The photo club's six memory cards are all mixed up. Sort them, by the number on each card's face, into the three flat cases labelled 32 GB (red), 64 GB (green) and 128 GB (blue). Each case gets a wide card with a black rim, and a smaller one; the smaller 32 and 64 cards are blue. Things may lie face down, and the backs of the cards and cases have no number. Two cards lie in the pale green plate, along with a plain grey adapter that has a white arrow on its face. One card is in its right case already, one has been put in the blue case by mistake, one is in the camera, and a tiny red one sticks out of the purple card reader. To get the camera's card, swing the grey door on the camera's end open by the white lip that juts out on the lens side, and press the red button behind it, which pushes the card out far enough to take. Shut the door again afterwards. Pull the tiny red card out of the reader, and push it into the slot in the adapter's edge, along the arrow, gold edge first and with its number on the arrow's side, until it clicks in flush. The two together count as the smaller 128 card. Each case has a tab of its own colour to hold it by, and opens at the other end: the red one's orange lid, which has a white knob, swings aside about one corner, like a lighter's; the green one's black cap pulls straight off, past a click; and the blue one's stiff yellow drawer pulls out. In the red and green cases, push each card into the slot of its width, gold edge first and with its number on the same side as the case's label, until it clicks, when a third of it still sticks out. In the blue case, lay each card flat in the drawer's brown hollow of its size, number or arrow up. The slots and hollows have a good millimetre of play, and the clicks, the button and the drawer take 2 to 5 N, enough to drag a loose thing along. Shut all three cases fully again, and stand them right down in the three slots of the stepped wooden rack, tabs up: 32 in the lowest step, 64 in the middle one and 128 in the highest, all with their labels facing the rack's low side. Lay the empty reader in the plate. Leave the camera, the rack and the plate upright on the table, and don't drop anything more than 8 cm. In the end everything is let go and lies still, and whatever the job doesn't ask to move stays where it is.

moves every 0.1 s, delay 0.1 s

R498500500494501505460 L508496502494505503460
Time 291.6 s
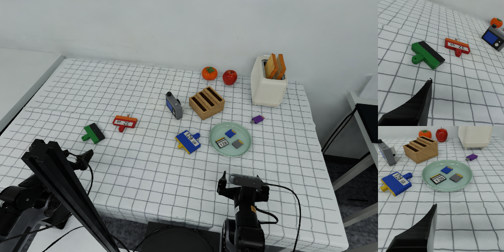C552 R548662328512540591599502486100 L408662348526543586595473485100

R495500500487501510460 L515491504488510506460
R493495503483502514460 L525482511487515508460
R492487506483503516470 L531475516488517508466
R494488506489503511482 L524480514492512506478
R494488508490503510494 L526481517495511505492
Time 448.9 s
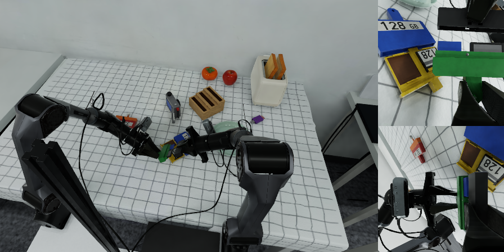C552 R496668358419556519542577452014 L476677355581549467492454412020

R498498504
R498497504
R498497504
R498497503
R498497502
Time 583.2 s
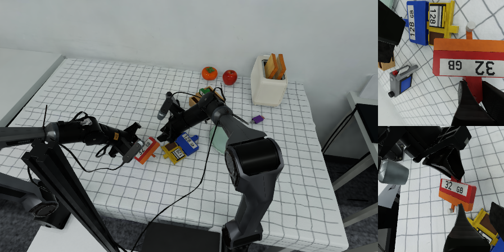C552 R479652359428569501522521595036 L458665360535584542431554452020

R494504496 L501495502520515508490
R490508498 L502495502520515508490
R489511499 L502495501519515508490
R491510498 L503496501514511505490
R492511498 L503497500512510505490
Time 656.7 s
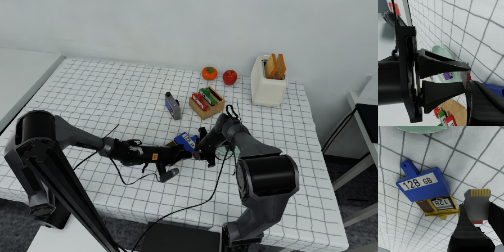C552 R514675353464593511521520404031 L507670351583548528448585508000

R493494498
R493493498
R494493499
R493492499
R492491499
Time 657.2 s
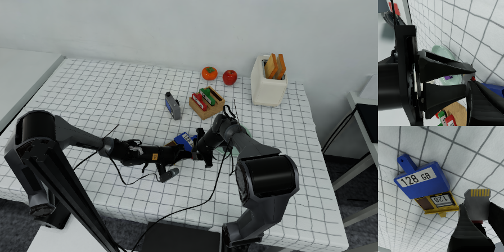C552 R511674352464593511520519404031 L507670351583548528448585508000

R493491499
R493491500
R495492501
R496492501
R497492502
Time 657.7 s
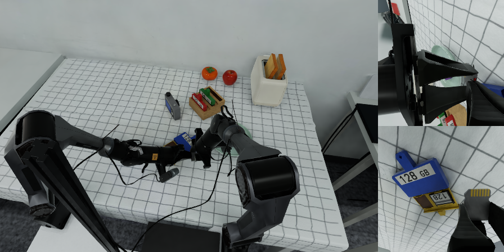C552 R510674351464593511520519404031 L507670351583548528448585508000

R497492502
R496492502
R496492502
R497493502
R497494501
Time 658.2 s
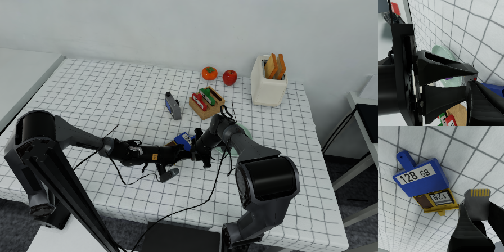C552 R510673351465593511521519404031 L507669351583547528449585508000

R496495501
R496496501
R497497500 L499502500
R497498500 L499503500
R497498499 L500503500
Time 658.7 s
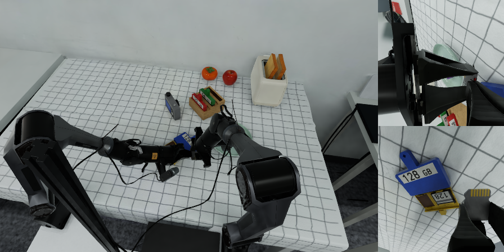C552 R510673352465593512521520404031 L507669351584547529449586508000

R497499499 L500503500
R497499499 L500504500
R501501500 L499504500
R504502501 L499504500
R506504502 L500504499
R508505503 L500504499
R509506504 L499504500
R510508504 L499504499
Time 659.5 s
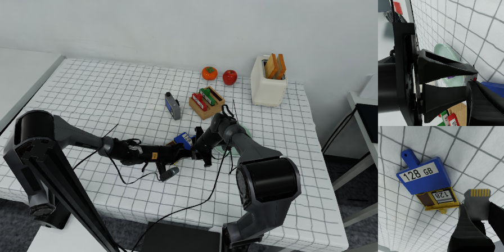C552 R511672352464592512522521405031 L507668351584546529450586508000

R511509503 L499505499
R510509502 L499504499
R509509502
R508510501
R509510501
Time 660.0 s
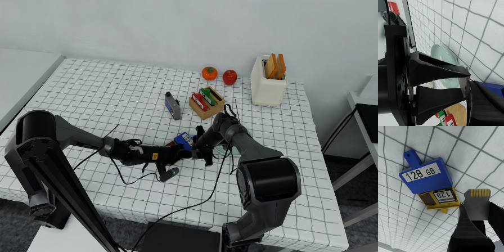C552 R511672353463592513522522405031 L507670351583548529448585508000

R509510501
R509510501
R508509500
R506507500
R504505498
R503504498
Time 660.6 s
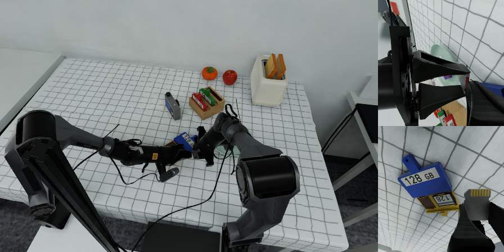C552 R512674353463592512521520404031 L507670351583548529448585508000

R502503498
R501502499
R501501500
hold
hold
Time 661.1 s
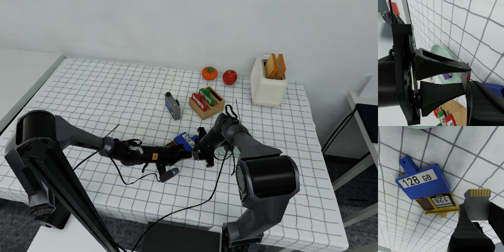C552 R513674353464592511521520404031 L507670351583548529448585508000

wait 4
L493495498
L486491496
L484491497500498501540
L487492500499497501540
L487496503497494504537
L485498505494491505517
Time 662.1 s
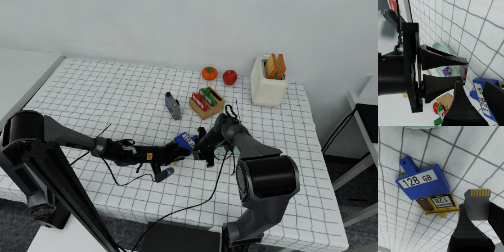C552 R513674353464592511521520404031 L502667350581550531447585503045

L481499507491488507505
L478499509488486508500
L476499509485485508500
L476498509483484507500
L477495510482484505500
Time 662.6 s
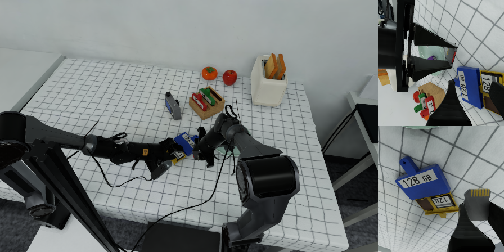C552 R513674353464592511521520404031 L493667352569563535441577476047

L477495511481484503500
L478495511480485502500
L479495510479486501500
L481494509479487500500
L482494507479488499500
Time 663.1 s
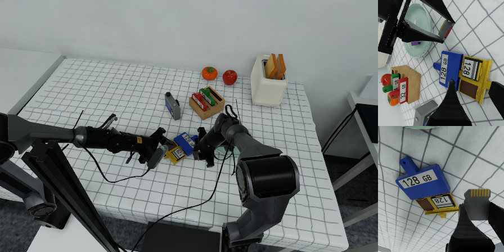C552 R513674353464592511521520404031 L485665356561573531447566447047

L482494506478488498500
L482494506478488497500
L483493505478489495500
L484493505478489494500
R498499501500500502490 L486492505479490493500
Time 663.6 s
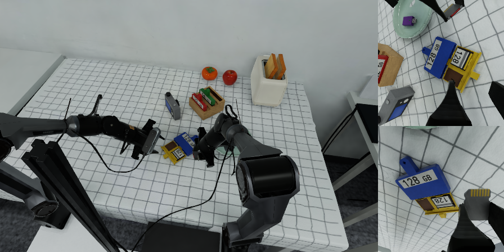C552 R513674353464592511521520404031 L476664359559579518465545418047

R496499502500501504490 L487492504480490493500
R492498504499501507490 L490493503485493494500
R487497506499503510490 L494493502489496495500
R482495509498504514490 L498494500479481494500
R478492512498504517490 L500495499467465492500
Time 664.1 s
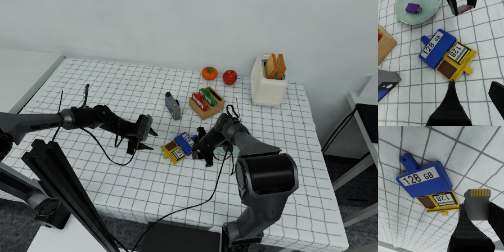C552 R510675354457590511518521404031 L472663361562578512479530407047

R475491515498504519490 L501496500457452491500
R473488516499504520490 L501495500454447490500
R472488516499505520490 L501496500453446490500
R472487516499505521490 L501496500452445491500
R472487517499505521490 L500497500452445491500
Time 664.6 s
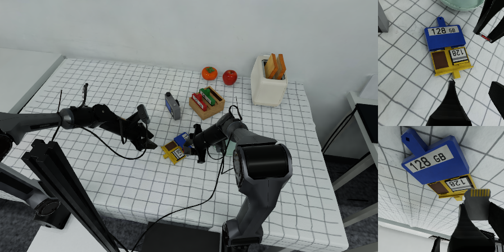C552 R499673359436576512505520402031 L472663360563577510555465425047

R472486517499504521490 L500497500452445491500
R472486517499504521490 L500497501454446492500
R472485517499504522490 L500497500454447492500
R472485517499505522490 L500497500454447492500
R472484517499505522490 L501496500455447491500
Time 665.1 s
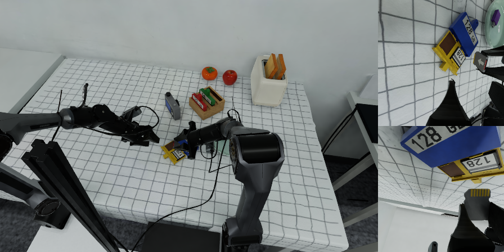C552 R490672365420558515493516402031 L472664360563577509575436518047

R472484517500504521490 L501496500455447492500
R472483516500504521490 L501496500455448492500
R477484513500503517490 L501497504464464491500
R482485510501502514490 L500499507475481490500
R489487507502501509490 L499502511481493487500
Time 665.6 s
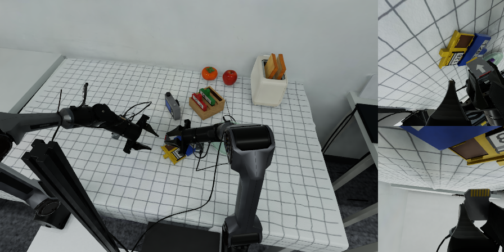C552 R482670369411542519484511402031 L472663361567574507539457581047

R493489505502500506490 L500504512482497485500
R495490503502499504490 L500504513482498483500
R495490503502499504490 L501504513482498482500
R495490503502499504490 L500503513482498481500
R495490502502499504490 L501501513483498481500
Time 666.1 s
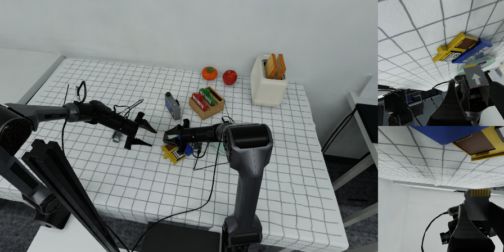C552 R482669370410540519484512402031 L471667366579561496526472593047

R496492502501500503490 L501500514483498481500
R498495501 L501500514484498482500
R499497501 L501498510490499487500
L505497505494500490500
L509497503497501493500
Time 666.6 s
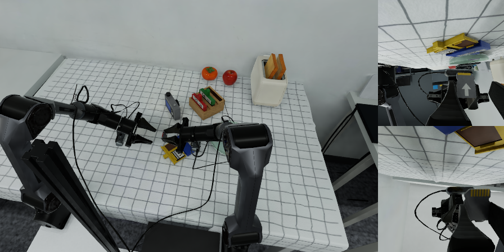C552 R481667370409537520484512402031 L470669371589545491516488598047

L510498502498501493500
L510498501499502494500
L510498500500502495500
L510498499500502496500
L511498498501502497500
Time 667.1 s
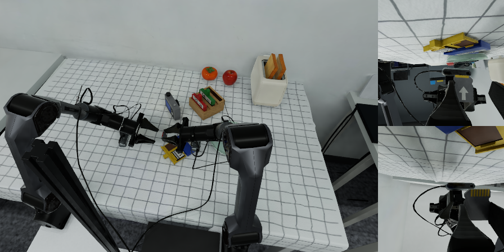C552 R481667370409537520484512402031 L473670371591541490515491598047

L508497499501502497500
L505497500502502497500
L503498502502502498500
L503497502502502498500
L502497501
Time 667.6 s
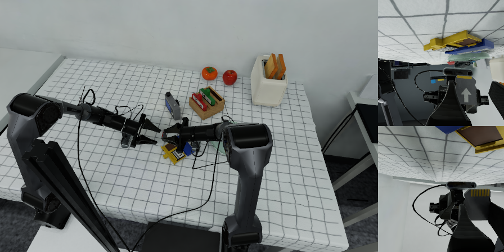C552 R481667370409537520484512402031 L475670371591541490515490598047

L502498500
L502498499
L502498499
L501497499
L501498499
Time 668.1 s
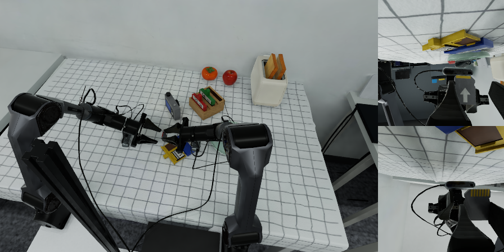C552 R481667370409537520484512402031 L475670371591540489517489598047

hold
hold
hold
L505502499
L509504499501500501500
L509504499
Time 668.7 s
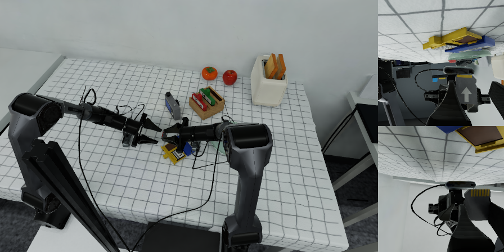C552 R481667370409537520484512402031 L477670371591539488518489598047

L507505500
L506507502
L507508503
L505507503
L505506503
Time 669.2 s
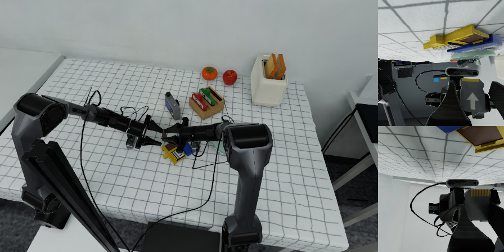C552 R481667370409537520484512402031 L480671370591539487518489598047

L505506503
L504505503
L502505503
L500504503
L500504503
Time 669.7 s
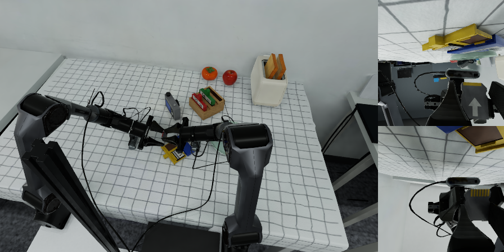C552 R481667370409537520484512402031 L482672369591539488518489598047

L499504503
L499504503
L499503503
L499502502
hold
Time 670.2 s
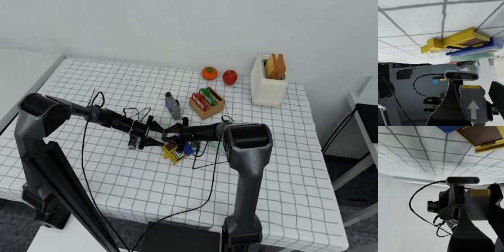C552 R481667370409537520484512402031 L482673370591540489517488598047

hold
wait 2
L499500500
L499500500500500500460
L499500500500500500460
L499500500500500500467
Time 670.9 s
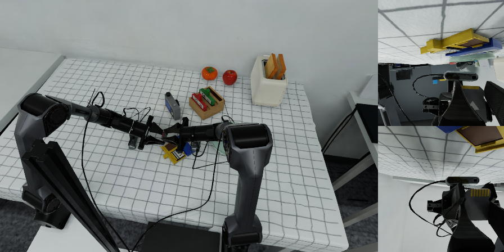C552 R480667370409537520484512402031 L482673370591540489517488598030

L499500500500500500470
L499500500500500500470
L500500500500500500470
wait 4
R500500500500500500515
R500500500500500500515
R500500500500500500514
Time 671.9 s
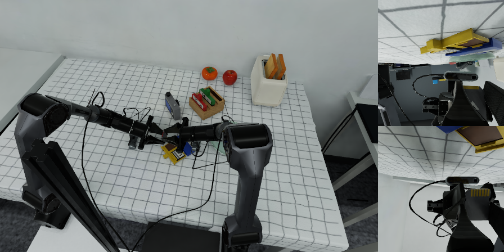C552 R480667370409537520484512402045 L482673370591540489517488598030

hold
hold
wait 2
R511496498
R522492495
R523493495500498498492 L500499500507505502490
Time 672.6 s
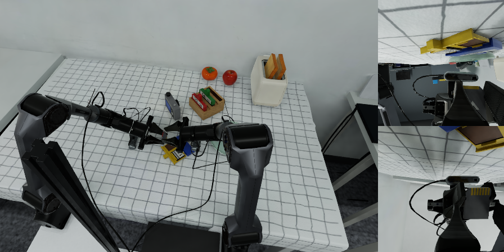C552 R482665370409537521483513402046 L482673370591540489517488598030

R519498495499497496492 L501498500513510503490
R514504497500495492495 L501497501518513505490
R513505502501494489500 L501496500519515506490
R516507506502493485500 L502495499520516506490
R520510509502493481500 L503494499521516506490
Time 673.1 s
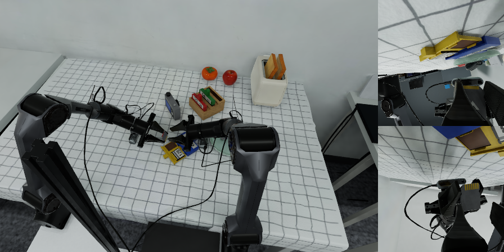C552 R488666370413547514493515401038 L482672371586549483535469589030

R523513511503492477500 L503494499521516506490
R525514512503491476500 L502494500521516506490
R526515513503491475500 L502494500521516506490
R525516512502491475500 L502494501521516506490
R525518512501491474500 L502495501519514505490
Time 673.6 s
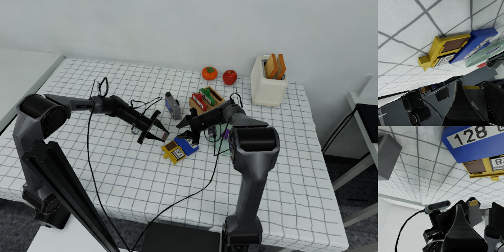C552 R497668375428569508509520402038 L483671371578559480553453571030

R524518511501491474500 L501495501516512504490
R524518511502490475500 L501497501513509503490
R524517510501490475500 L501498501512508503490
R525517510501490475500 L501499501514509503490
R525517510501490475500 L502500502516511504490
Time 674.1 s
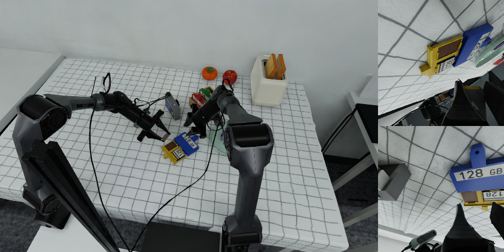C552 R506673381456590503530517406038 L483671371572566479565445552030

R525516511501490475500 L502501503519513504490
R525516511502490475500 L503501503520514505490
R526515512502490475500 L502502503522515505490
R526515512502490474500 L503501503522516505490
R524513511501491476500 L502501504523516505490
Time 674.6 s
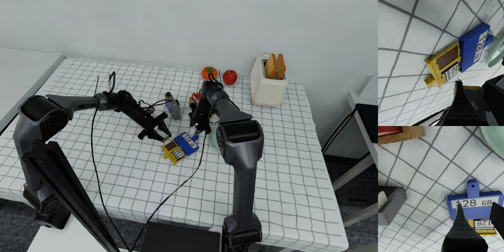C552 R513677385483599502545509411038 L484673372565574482576441527030

R522512510501492479500 L503501505523516505490
R517509507501494486500 L503501505523516505490
R512506505500497491500 L503501506523516505490
R507504503500498495500 L503500506523516505490
R505504502500499497500 L503499506523515505490
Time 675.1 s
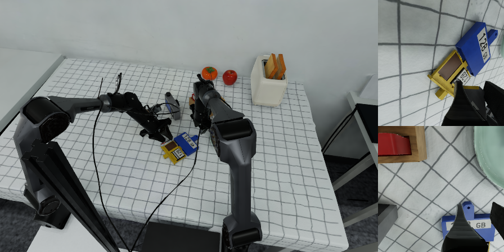C552 R518679387500600502553502415038 L484676372555583490583445490030

R504504501 L503499506524515505490
R504504501 L503499506524516505490
R503504501 L503501505523516505490
R502503501 L502502504522516505490
R501502501 L502502504522516505490
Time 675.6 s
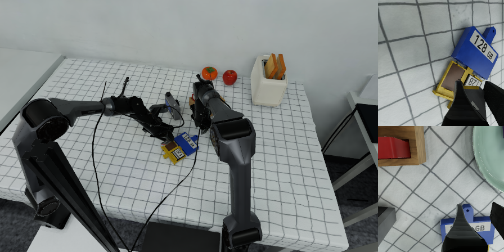C552 R519679387502600502553501415038 L485678373548588503580458457030

L502501505523516505490
L502501505523516505490
L503501505523516505490
L503500505523516505490
L504499505523516505490
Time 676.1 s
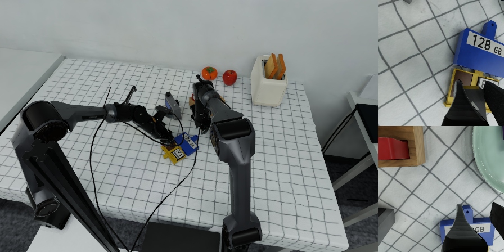C552 R519680387502600502553501415038 L486680374544589515571476434030

R495502497 L504499505522515504490
R491504494 L504499505521515504490
R492503494 L503498504516511502490
R492503494 L503500503511507501490
R493502494 L503501503508505500490
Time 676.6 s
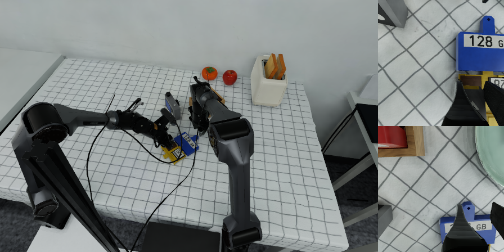C552 R517681386502600501554500416038 L486683375542587527559497419030

R493502494 L503503502506504499490
R494501495 L503503502505503499490
R494499496 L502504501504502500490
R494499496 L503503500
R494499496 L503502500
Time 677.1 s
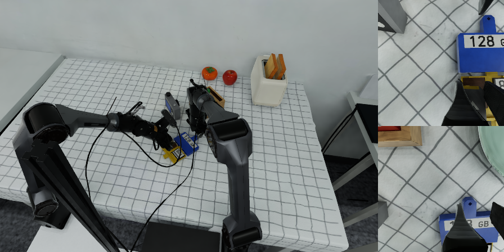C552 R514683384502600501554499416038 L486684376542586529556501417030

R495498497 L502501500
R497497498
R499496499
R500496499 L502500501
R500497499 L502499500
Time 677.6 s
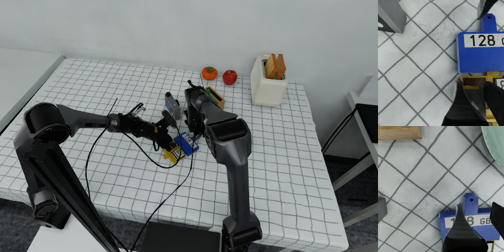C552 R513683383502600501553499416038 L486684376542586530556501417030

R500498499
hold
hold
hold
hold
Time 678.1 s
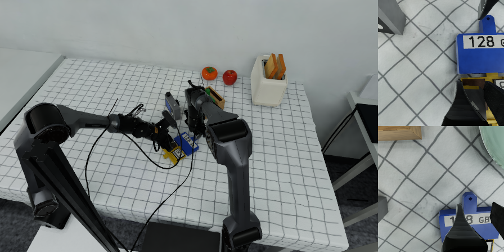C552 R513682383502600502553500415038 L487684376543585530556501417030

R501505502500497499500 L503500500501499499490
R501510503499494499500 L505501500501497498490
R501510502499494499500 L505501500501497498490
R501512501499495499500 L504502499501497498490
R501513501499496499500 L503501500
R501514500499497499500 L503501499501498498490
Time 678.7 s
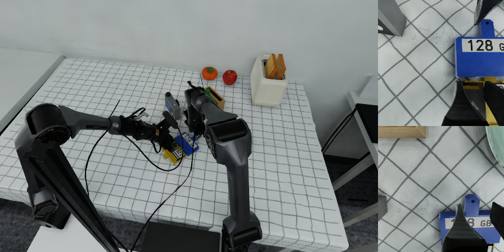C552 R513684384503600503557501418038 L488684376544584533559501419030

R501515500498497499500 L503501500
R501515499498498500500 L503501500501498499490
R501515499 L503501500
R500512499 L502501500
R500510499
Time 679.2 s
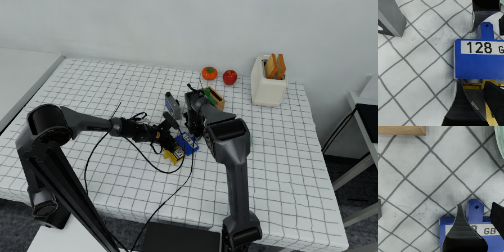C552 R513688384503600503558500419038 L489685375544583535561502421030

R500507499
R500506499
R500506499
R500506499498499500462
R500505499499499500462
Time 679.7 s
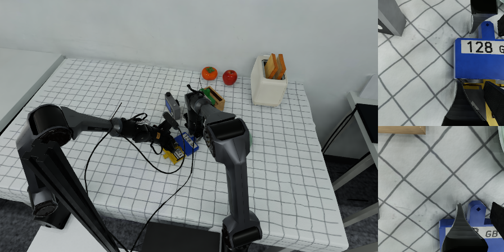C552 R513689384503600502559500419024 L489685375544583535561502421030

R499502499499499500476
R499501500500499500480
R500501500500500500480
R500501500500500500480
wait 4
L500502499500499499490
L501504499
L501505498500498499490
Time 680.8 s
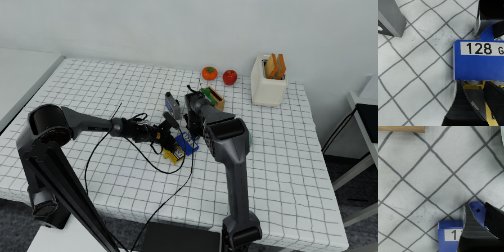C552 R513689384503600502560499420020 L490685376545582536562501421030

L499506498
L497505498
L497505498
L496505498
L496504498
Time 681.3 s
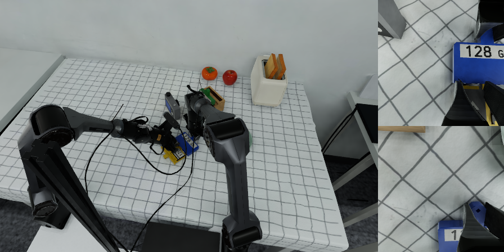C552 R513689384503600502560499420020 L490685376545581537563501422030

L497503498
L498502499
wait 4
L500501500
L499502499
L499502499
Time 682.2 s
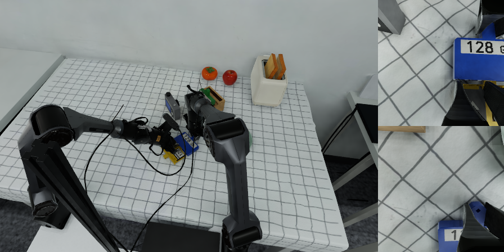C552 R513689384503600502560500420020 L490686375544582537563501422030

hold
hold
hold
L501501500
hold
